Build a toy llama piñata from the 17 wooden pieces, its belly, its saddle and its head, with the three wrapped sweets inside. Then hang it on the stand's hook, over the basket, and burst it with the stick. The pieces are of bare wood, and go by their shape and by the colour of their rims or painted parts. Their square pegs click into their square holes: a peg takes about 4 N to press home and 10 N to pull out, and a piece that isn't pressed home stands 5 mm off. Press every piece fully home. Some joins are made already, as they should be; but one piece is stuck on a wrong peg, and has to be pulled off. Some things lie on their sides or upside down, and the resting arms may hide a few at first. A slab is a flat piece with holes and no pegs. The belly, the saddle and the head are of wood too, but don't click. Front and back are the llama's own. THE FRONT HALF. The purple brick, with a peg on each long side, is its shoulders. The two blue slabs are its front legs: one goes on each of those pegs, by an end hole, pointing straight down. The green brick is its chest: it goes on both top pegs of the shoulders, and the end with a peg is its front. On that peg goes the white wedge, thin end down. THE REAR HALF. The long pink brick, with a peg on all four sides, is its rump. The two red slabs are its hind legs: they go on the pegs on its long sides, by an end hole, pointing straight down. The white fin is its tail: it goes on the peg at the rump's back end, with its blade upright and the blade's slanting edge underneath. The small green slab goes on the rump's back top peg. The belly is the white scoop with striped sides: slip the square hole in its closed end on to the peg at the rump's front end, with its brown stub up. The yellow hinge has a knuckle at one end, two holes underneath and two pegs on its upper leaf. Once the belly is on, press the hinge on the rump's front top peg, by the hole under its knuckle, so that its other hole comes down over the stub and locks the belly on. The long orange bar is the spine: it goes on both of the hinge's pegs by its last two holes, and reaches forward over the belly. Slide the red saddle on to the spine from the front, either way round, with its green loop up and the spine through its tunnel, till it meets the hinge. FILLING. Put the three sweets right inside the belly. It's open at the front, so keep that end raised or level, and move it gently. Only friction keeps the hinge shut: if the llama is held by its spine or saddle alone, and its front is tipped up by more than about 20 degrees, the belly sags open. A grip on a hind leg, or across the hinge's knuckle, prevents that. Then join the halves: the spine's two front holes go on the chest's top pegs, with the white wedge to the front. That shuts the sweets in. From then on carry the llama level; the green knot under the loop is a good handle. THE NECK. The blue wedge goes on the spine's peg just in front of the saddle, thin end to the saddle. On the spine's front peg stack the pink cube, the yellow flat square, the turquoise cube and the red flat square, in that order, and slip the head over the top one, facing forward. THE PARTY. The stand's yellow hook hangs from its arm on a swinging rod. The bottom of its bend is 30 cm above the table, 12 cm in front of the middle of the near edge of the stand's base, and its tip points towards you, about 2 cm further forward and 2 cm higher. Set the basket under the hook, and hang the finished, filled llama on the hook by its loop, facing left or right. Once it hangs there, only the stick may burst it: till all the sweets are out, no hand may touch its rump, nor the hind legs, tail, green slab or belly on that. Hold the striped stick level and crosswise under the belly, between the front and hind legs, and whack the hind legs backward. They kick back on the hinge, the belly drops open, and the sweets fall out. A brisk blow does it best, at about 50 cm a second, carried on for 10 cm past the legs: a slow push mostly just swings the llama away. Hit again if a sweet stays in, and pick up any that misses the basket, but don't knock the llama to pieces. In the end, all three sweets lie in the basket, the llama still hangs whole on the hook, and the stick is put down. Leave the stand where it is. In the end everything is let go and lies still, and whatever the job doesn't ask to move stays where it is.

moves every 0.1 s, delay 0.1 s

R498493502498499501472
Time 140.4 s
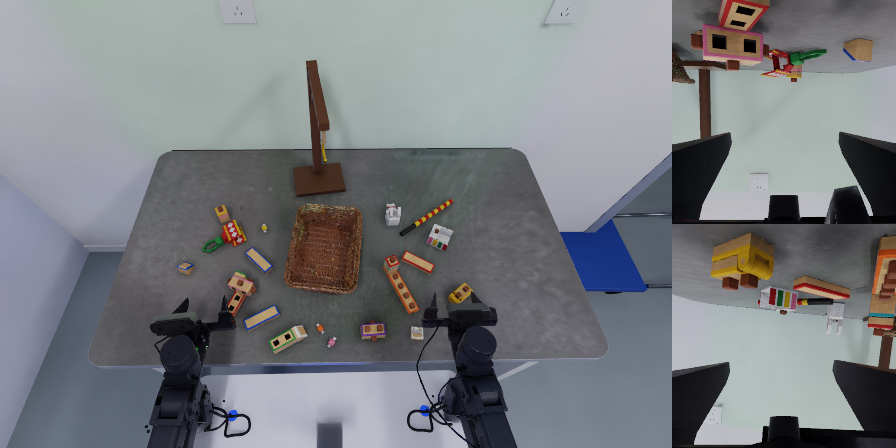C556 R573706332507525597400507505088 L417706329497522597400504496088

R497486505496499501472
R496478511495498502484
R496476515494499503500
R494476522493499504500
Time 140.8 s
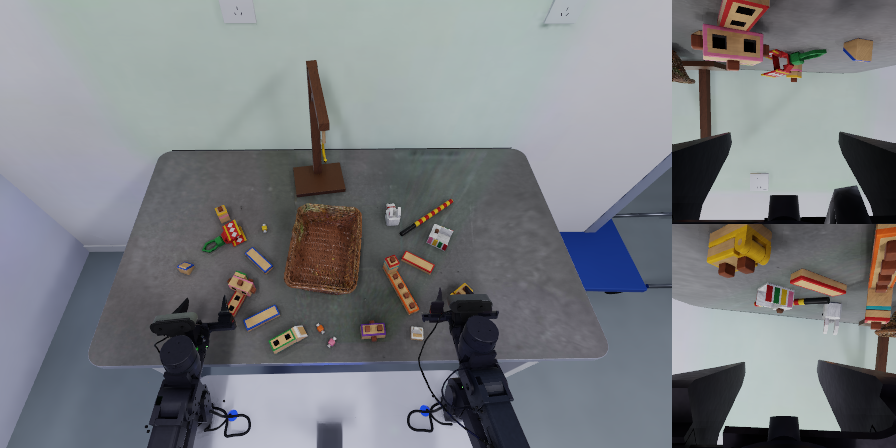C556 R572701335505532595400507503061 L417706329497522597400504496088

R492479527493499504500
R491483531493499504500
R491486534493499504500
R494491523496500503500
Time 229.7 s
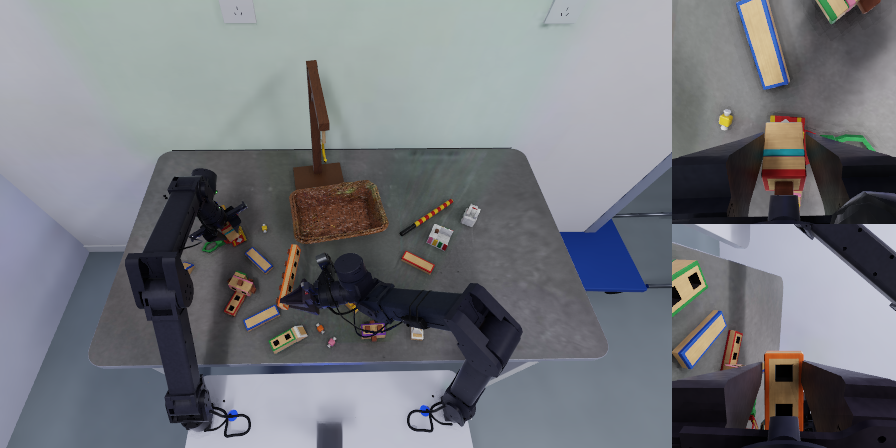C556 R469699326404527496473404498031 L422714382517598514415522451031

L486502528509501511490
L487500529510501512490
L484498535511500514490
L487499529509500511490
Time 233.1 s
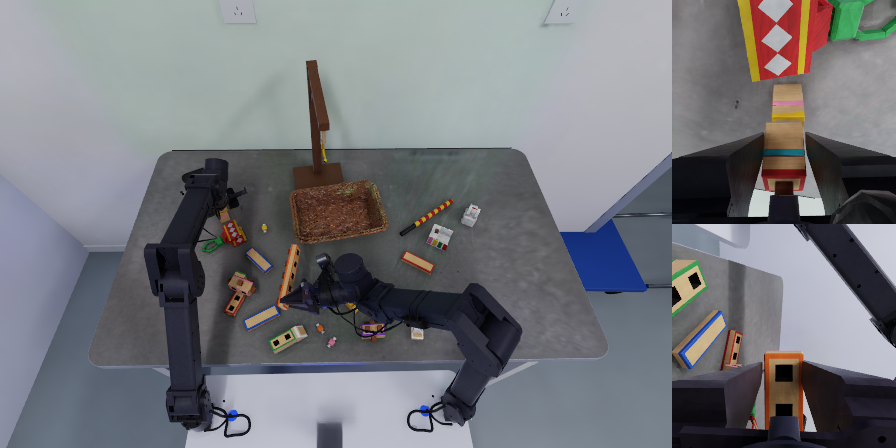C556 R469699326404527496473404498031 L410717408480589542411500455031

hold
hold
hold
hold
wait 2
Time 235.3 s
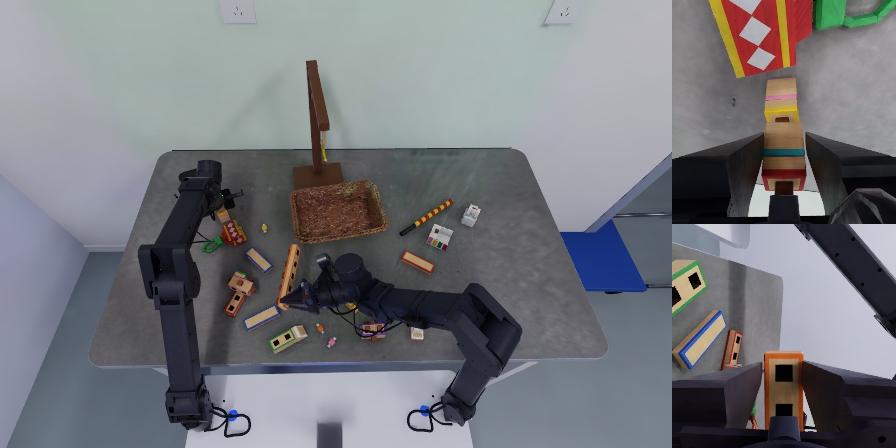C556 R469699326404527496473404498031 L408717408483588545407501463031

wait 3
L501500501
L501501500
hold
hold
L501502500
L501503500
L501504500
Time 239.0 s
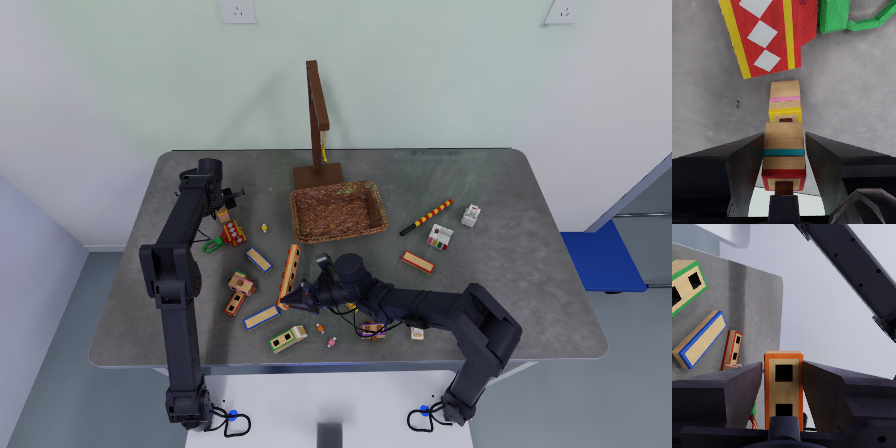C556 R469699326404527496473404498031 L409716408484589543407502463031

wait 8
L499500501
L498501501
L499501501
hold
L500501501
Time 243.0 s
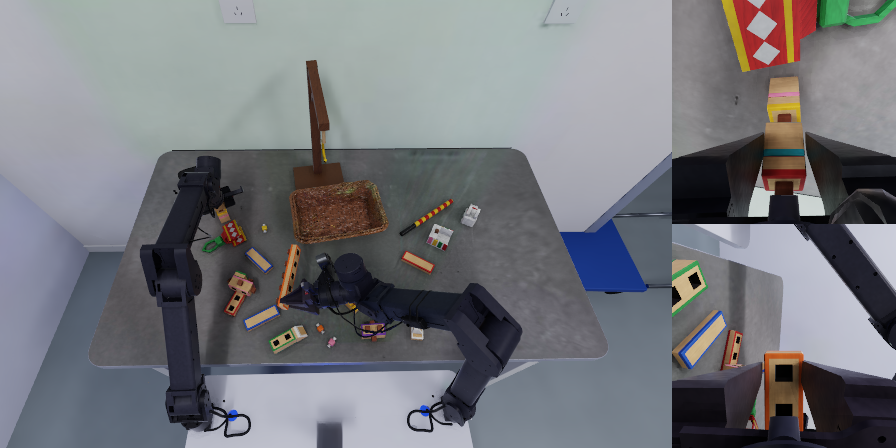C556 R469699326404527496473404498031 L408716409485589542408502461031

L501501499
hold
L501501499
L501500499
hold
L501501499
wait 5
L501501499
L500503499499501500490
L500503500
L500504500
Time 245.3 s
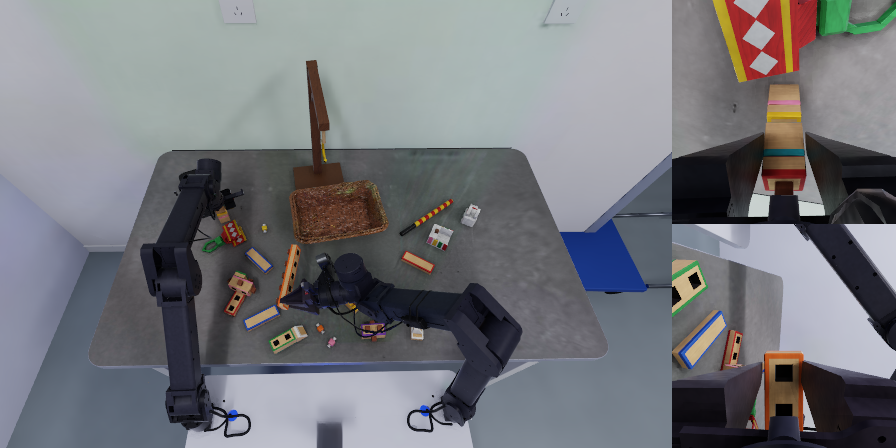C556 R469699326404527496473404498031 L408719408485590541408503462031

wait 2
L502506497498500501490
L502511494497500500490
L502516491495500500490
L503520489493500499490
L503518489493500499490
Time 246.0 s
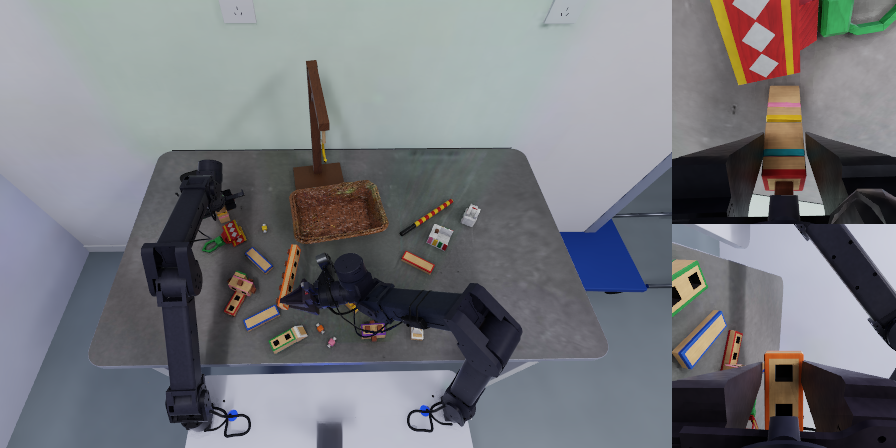C556 R469699326404527496473404498031 L408719408485590542408502462031

L503518490494500499490
L502519490494500499490
L502518490494500499490
L503517490494500499490
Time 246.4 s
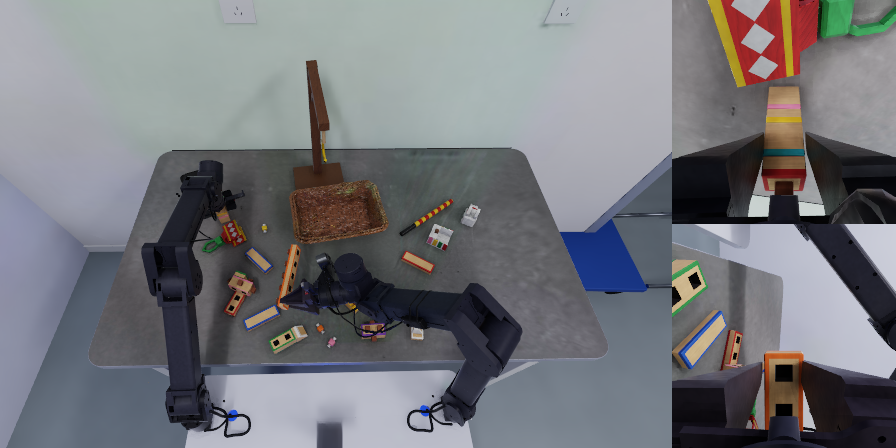C556 R469699326404527496473404498031 L408720408484590542408501462031

L502507495497500499490
L501498501501500499490
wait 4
L501501499500500499516
L501501499500500499516
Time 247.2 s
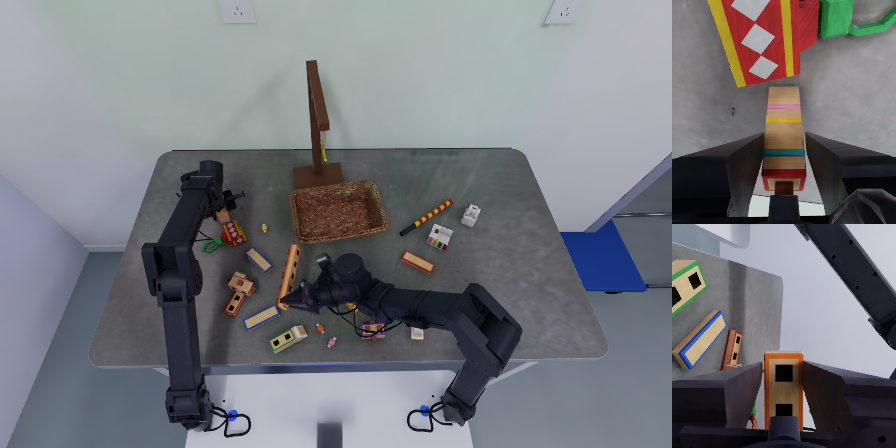C556 R469699326404527496473404498031 L408720408484589542408502462032

L501501499499500500513
L498498501
L498498500
L498499500
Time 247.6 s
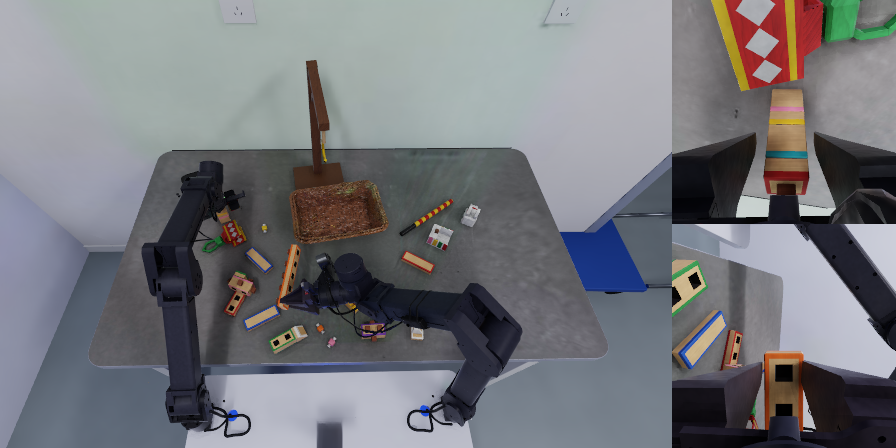C556 R469699326404527496473404498031 L409721408486590541407503462045

L498499500
R501497500497503501490 L501488494
R502494500494506503490 L504477488
R503490500492509505490 L515475482498501497500
R503488500491511506490 L525479479497503493500
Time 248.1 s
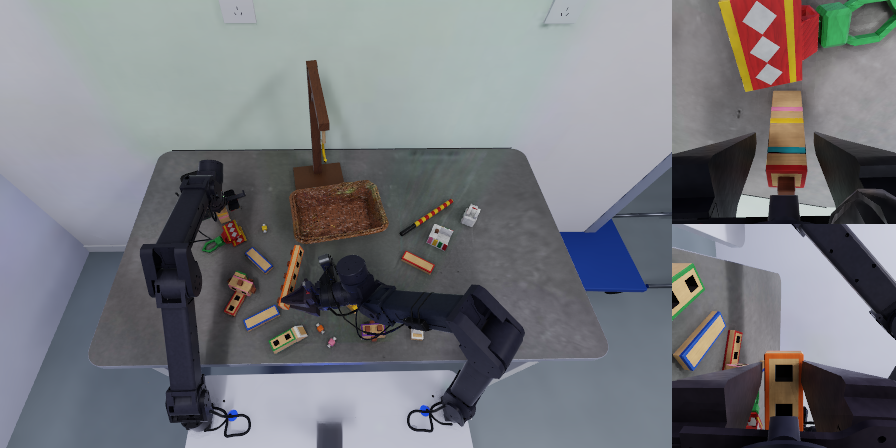C556 R470698326403525500475403505031 L411715405487590541407504462045

R503488501492510505490 L526489479495504492500
R504488501491509506490 L528497479494504491500
R505487501490510507490 L530501479493504490500
R504488500491509507490 L528502482493504491500
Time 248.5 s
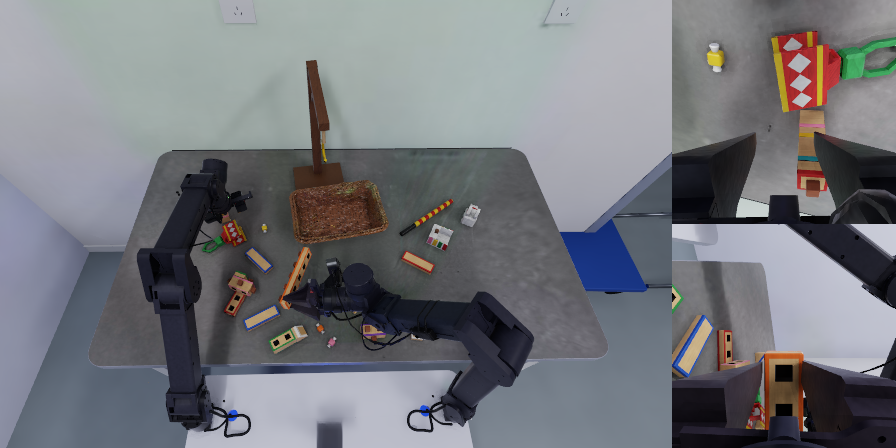C556 R472695325402520508482403517031 L420714399499593536407512466045

R505486500491508508490 L529502481493504490500
R506486500489508509490 L530502479493504489500
R506487500490508508490 L527501480494504490500
R507487500490507508490 L528499480493504490500
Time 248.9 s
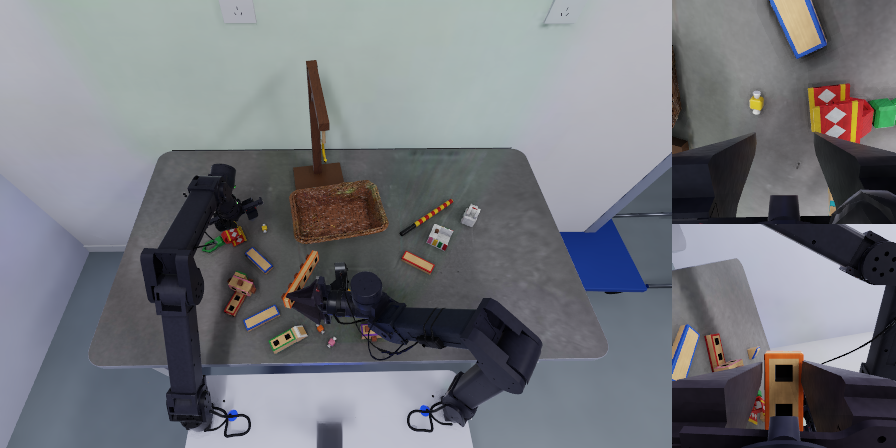C556 R474691324402512516493405530031 L431716392515595527408523470045

R508486499490507510490 L529498478492504490500
R507488499491507509490 L526498479493504491500
R508486499491506510490 L526497477492503491500
R510485499490506511490 L527496475492503490500
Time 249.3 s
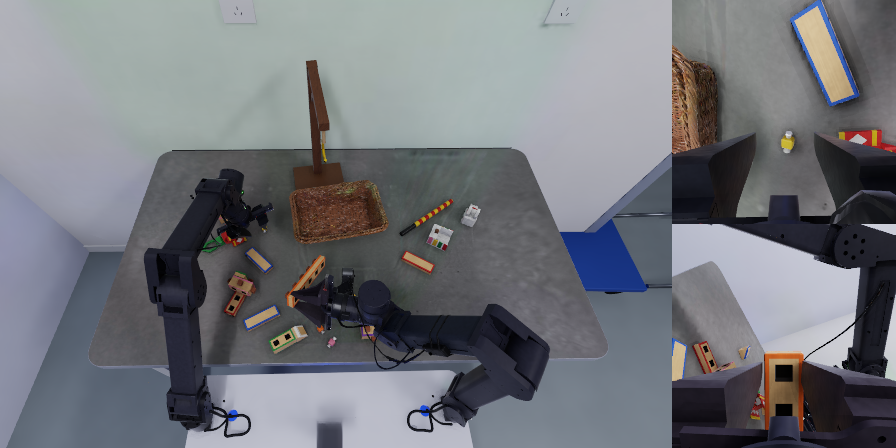C556 R476687324403504523506409541031 L442717385529594517410533471045

R509487499491505509490 L524496478492503491500
R509487498490505510490 L524495477492503490500
R511487497489505512490 L526494474491502489500
R509488498491504510490 L523494476492502491500
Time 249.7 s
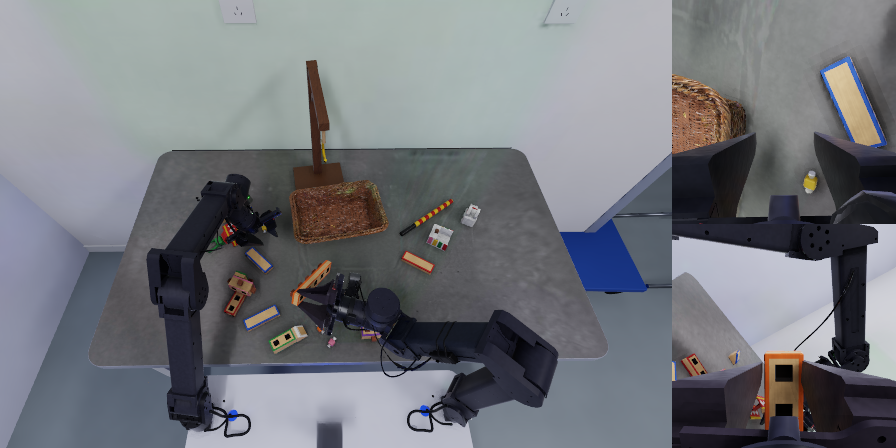C556 R480683322404496529519416551031 L451717378542591506414542470045

R510487498490504511490 L523491476491502491500
R513486497489504512490 L524490474490502490500
R511489498491503511490 L521491476491502491500
R512487498491503512490 L521490475490502491500
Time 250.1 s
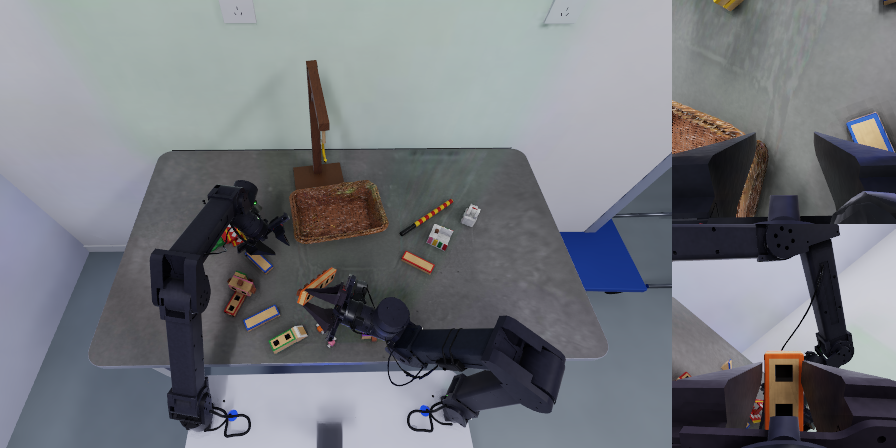C556 R484680321407488535532426559031 L460715369554584495420549467045

R514487496489502513490 L522488473489502490500
R512489497491502511490 L519488476491502491500
R512489497491502511490 L519487475490501491500
R515488496489501513490 L520485472488501490500
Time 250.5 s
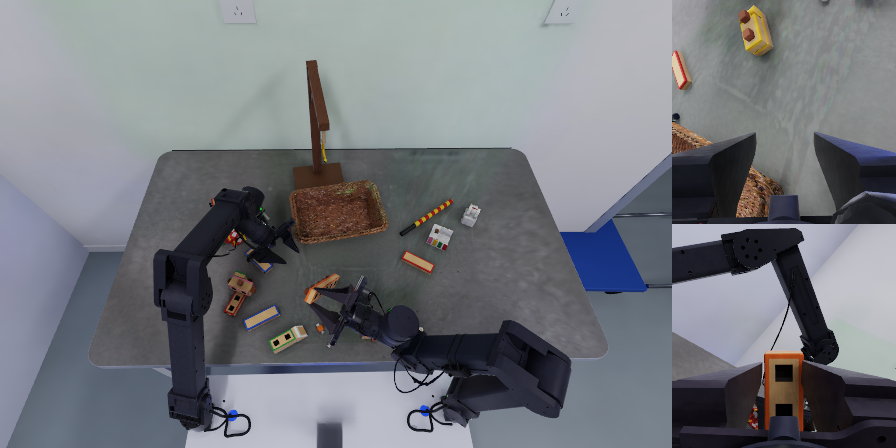C556 R488676320410479539543438566031 L468713361564575484426555462045

R512489497492501511490 L517487477490501492500
R506494499496500506490 L517485476490501492500
R502498500498500502490 L518482473488501490500
L514484478490501492500
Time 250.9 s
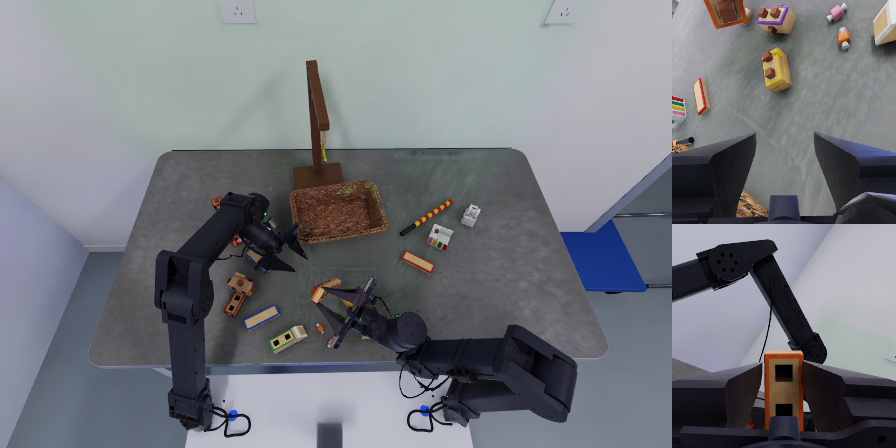C556 R491673319413473542550448570031 L475709353572565475432558455045

L515483478489500492500
L516480475487500491500
L513483480489500493500
L511483482490500493500
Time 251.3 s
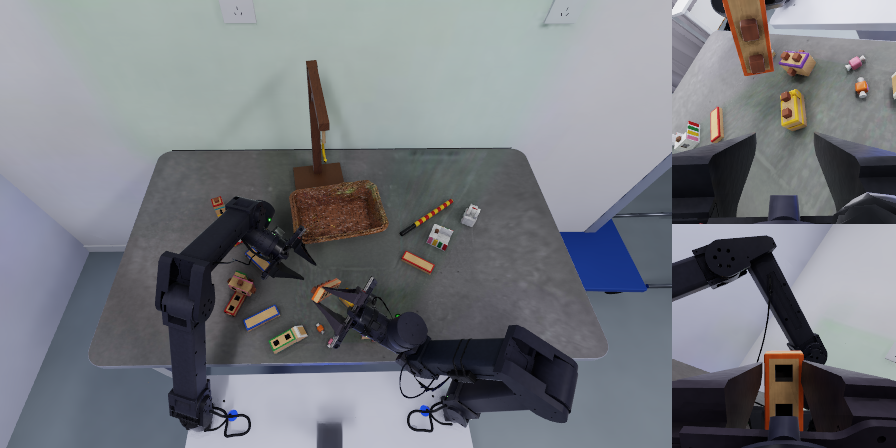C556 R491673319413473542550449570031 L481704346579552467439559447045

L510483482490499494500
L511482481489500493500
L507487487493500496500
L505489489494500497500
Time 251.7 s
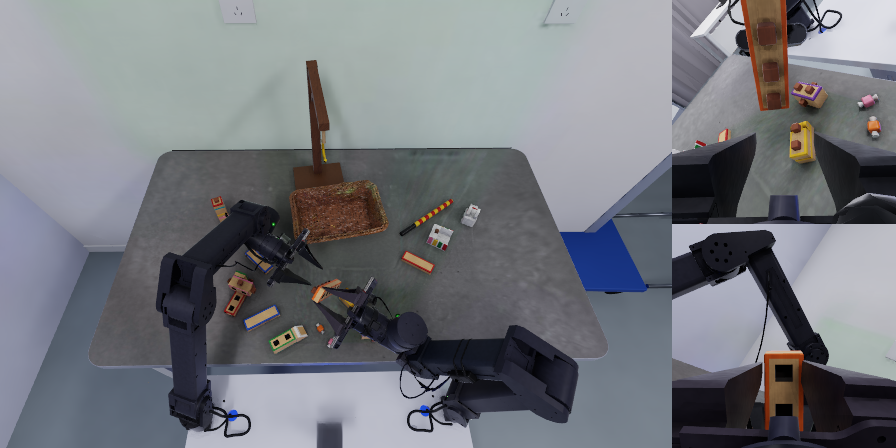C556 R492673319413473542550449570031 L485700341583541462444557440045

L504489490494500497500
L505488489494500496500
L504489490494500497500
L504489491495500498500
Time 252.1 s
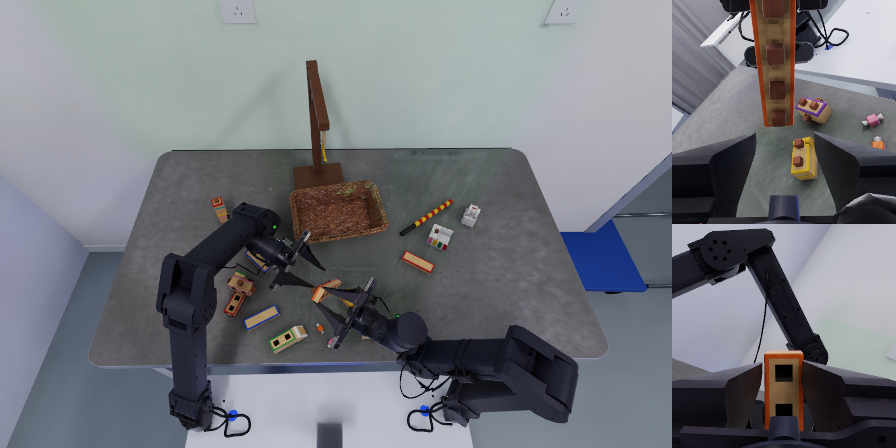C556 R492673319413473542550449570031 L487697338585535460447556436045

L503490492495500498500
L503490492495500498500
L503491492495500498500
L502493494497500499500
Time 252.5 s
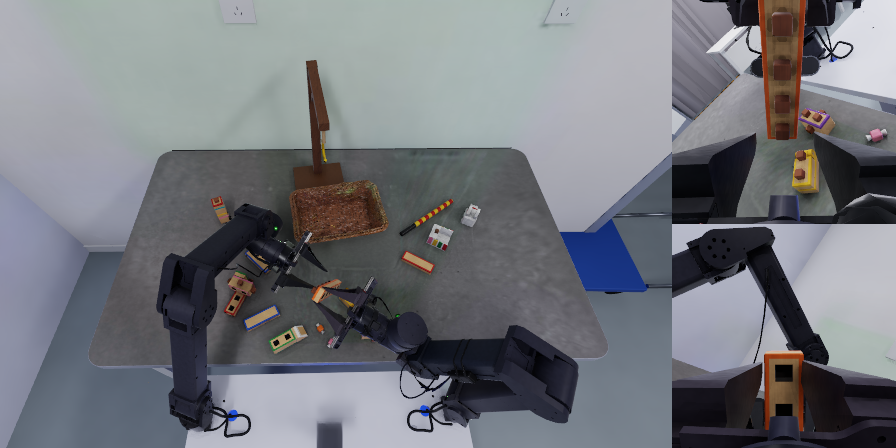C556 R492673319413473542550449570031 L489695336586530459449554433045

L500494496
L500495497
L500496497
L500496497
L500496497
L500495497
L500495497
L500495497
L500495497
L500496497
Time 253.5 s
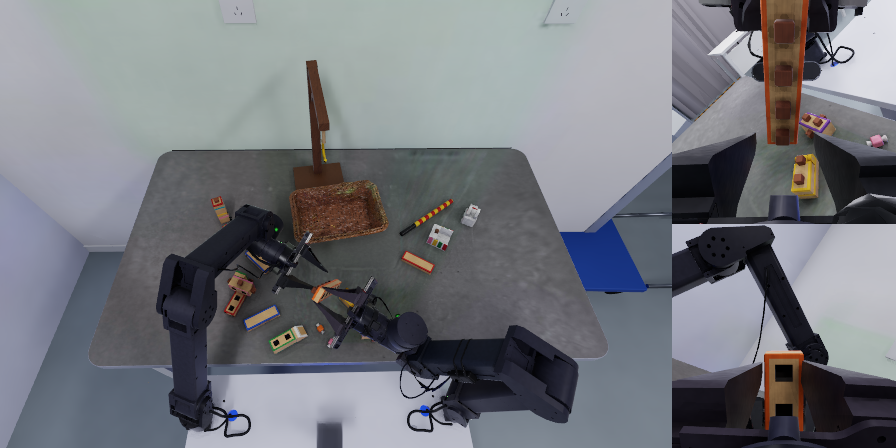C556 R492673319413473542550449570031 L489695335586529459449553432045

L500497498
L500498499
hold
hold
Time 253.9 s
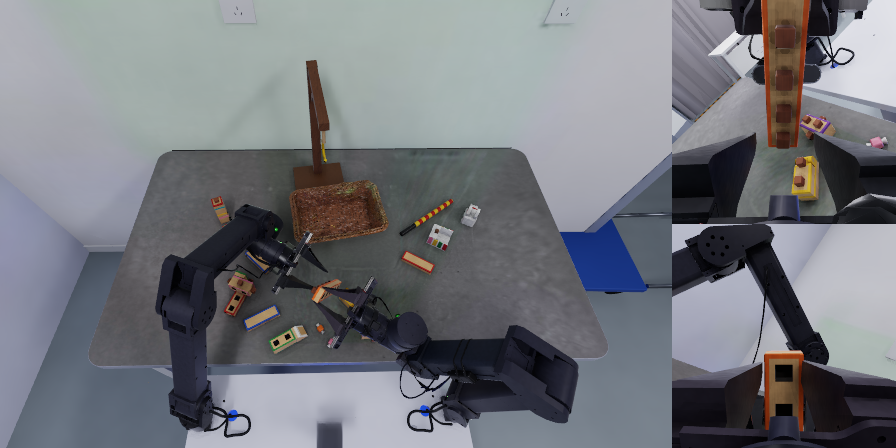C556 R492673319413473542550449570031 L489694335586529458449553432045

L503499497
L506500495
L509501495
L509502496
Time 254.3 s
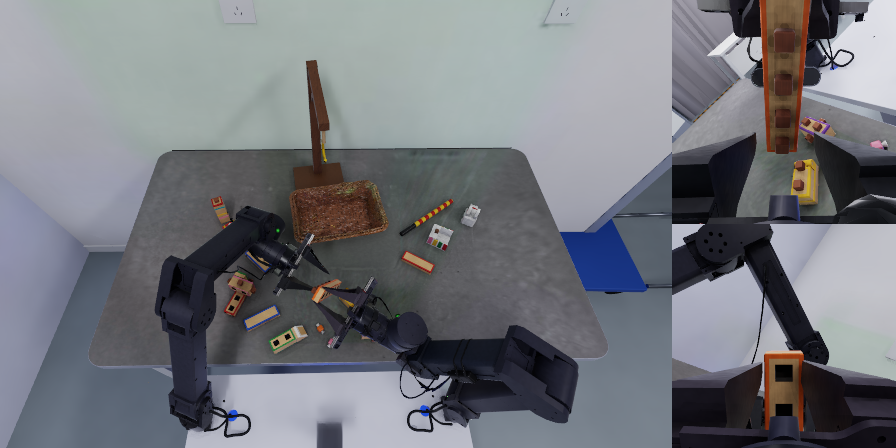C556 R492673319413473542550449570031 L490694334586529458449553432045

L508502497
L507502497
L507502498
L506501499
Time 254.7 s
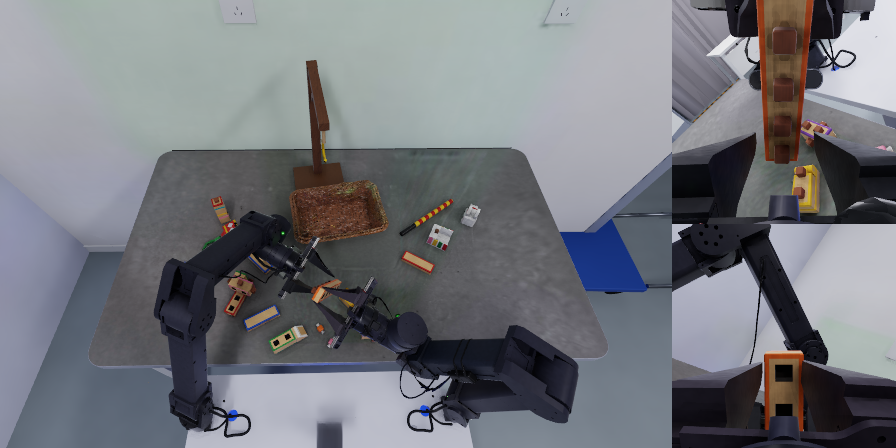C556 R492673319413473542550449570031 L493695332586529458449553432045

L505501499
L504501498
L503500499500499499460
L501500500500499499460
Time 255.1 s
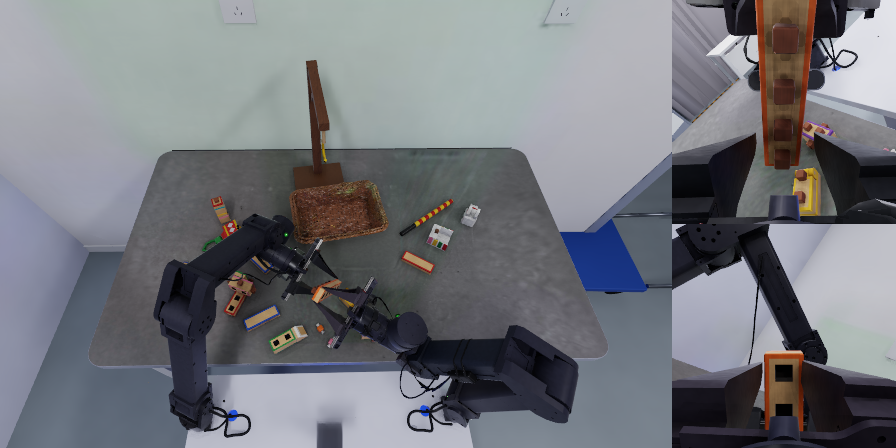C556 R492673319413473542550449570031 L495696332586529458449553432038

L500499500500500500469
L500499500500500500470
L500499500500500500470
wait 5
R500500500500500500516
R500500500500500500516
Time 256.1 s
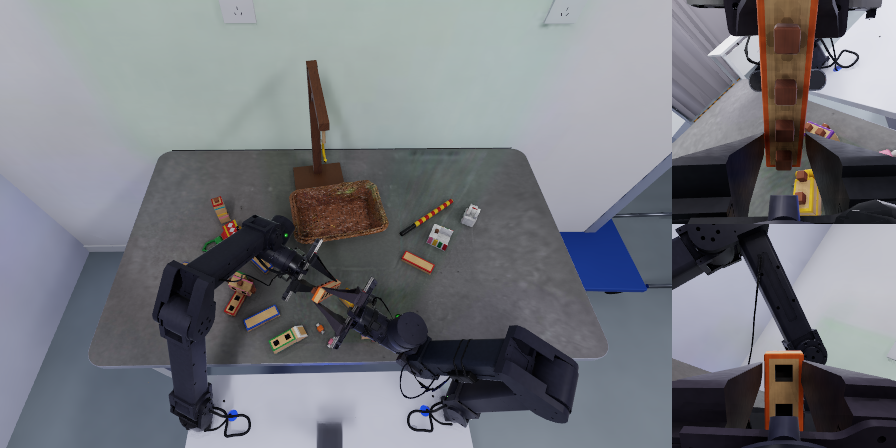C556 R492673319413473542550449571032 L495696331586529459449553432031

R500500500500500500513
hold
hold
hold
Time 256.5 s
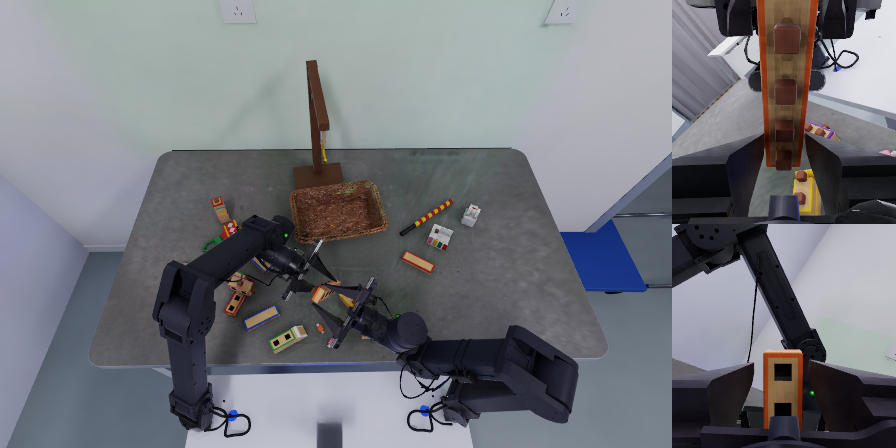C556 R492673319414473543550449570045 L495696331586529458449553432031

hold
R510500497501501501500
R521500494501502502500
R528492500504504504500 L503503500502501502490
R530482507507507506500 L505506500503502505490
R523483506506506505500 L505508500504503506490
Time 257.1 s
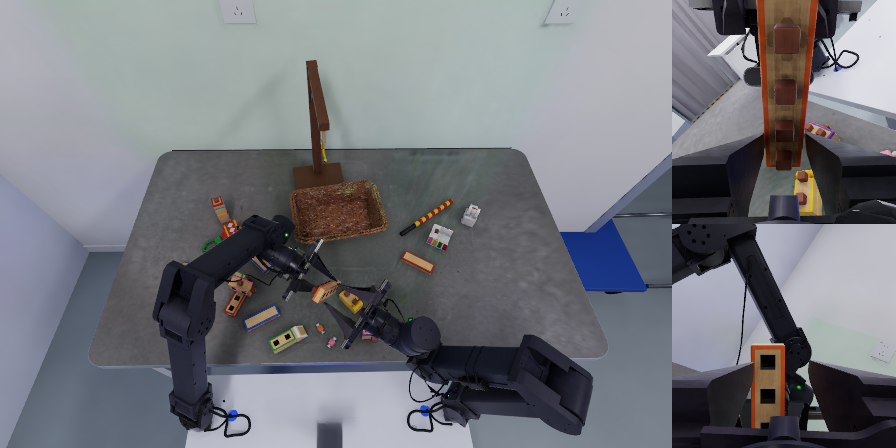C556 R500671319417469546556449566045 L496695332586530458449553432031

R522482506506506505500 L505513501505504508490
R525480508507508506500 L506517501506505511490
R523482507507507505500 L505516500506505510490
R524481505508508505500 L505516499506505511490
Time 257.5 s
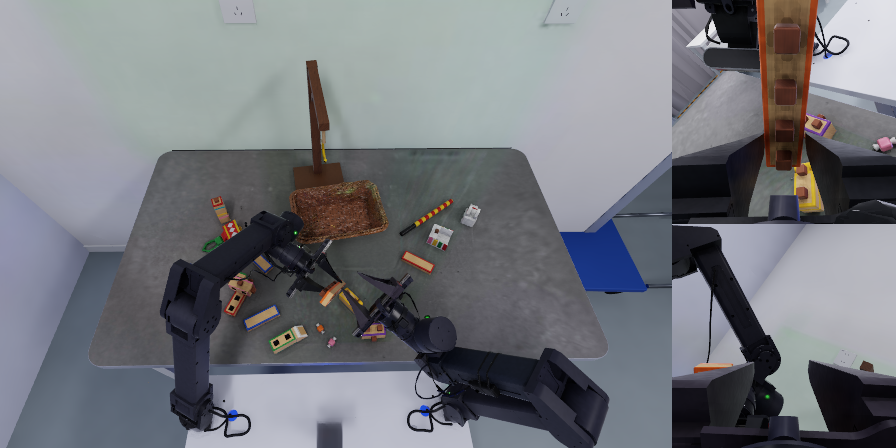C556 R509664323425458551566449555045 L498698332580540456441552439031

R527480504509509505500 L506517500508505512490
R523483503508507505500 L505516500507505511490
R524483501508507504500 L504516501507505512490
R528481499509508504500 L504518502508505513490
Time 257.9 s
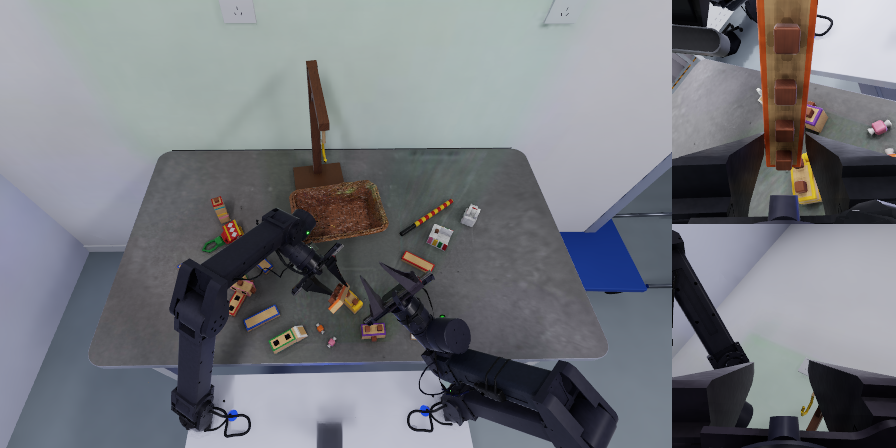C556 R519657325434448554575449542045 L501702332572553455431549447031

R522485499508507504500 L503515501507505511490
R522485497508508503500 L502515501507505511490
R527482496509509504500 L502516502509506513490
R521487497507507503500 L501514502508505510490
